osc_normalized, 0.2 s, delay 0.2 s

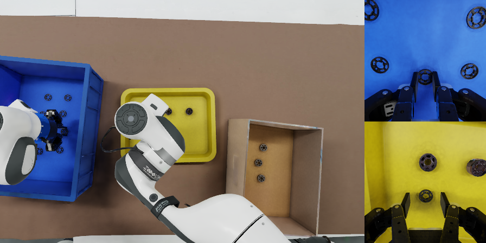R 501 90 23, 0 0 -100, 12 -99 0, 54. L 488 388 22, -1 0 -100, 100 2 -1, 23. Camera 457 2 862, 8 -4 -100, 0 -100 4

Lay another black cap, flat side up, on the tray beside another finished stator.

[0.000, -0.011, 0.124, 0.088, 0.007, 0.000, -0.24, 0.004, -0.009, 0.203, -0.066, -0.009, 0.011, 1.00]
